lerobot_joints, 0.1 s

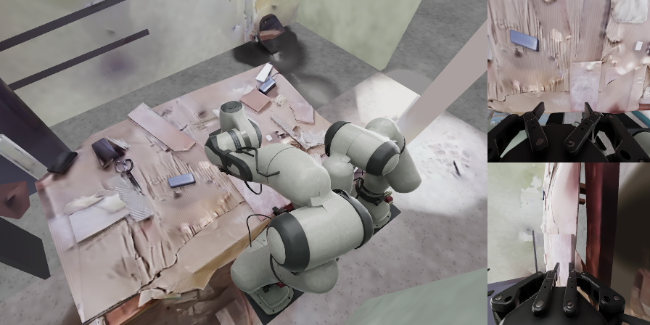R joints 69 36 26 -140 -89 96 -98, 184 80 27, 93 0 -37, -37 0 -93, 24. L joints 10 -28 -27 -147 -14 121 -9, 373 183 259, 0 0 -100, 1 -100 0, 88. Camera -126 472 1154, 47 -31 -83, -56 -83 0
{"right_j1.pos": 68.6, "right_j2.pos": 36.3, "right_j3.pos": 26.3, "right_j4.pos": -139.6, "right_j5.pos": -89.5, "right_j6.pos": 95.6, "right_j7.pos": -98.2, "right_grip.pos": 27, "left_j1.pos": 9.6, "left_j2.pos": -27.7, "left_j3.pos": -26.8, "left_j4.pos": -147.4, "left_j5.pos": -13.7, "left_j6.pos": 120.8, "left_j7.pos": -8.9, "left_grip.pos": 100}

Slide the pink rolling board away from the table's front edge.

{"right_j1.pos": 67.7, "right_j2.pos": 36.2, "right_j3.pos": 25.5, "right_j4.pos": -139.7, "right_j5.pos": -91.0, "right_j6.pos": 96.6, "right_j7.pos": -98.5, "right_grip.pos": 27, "left_j1.pos": 9.6, "left_j2.pos": -27.7, "left_j3.pos": -26.8, "left_j4.pos": -147.4, "left_j5.pos": -13.7, "left_j6.pos": 120.8, "left_j7.pos": -8.9, "left_grip.pos": 100}
